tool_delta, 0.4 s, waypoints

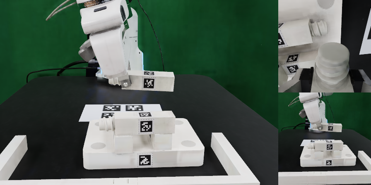R -24 129 548, 27 96 10, 1 -11 99, 30. Camera 261, 0 28 96, 100 -1 0

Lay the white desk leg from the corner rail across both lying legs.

R513466511509496487470
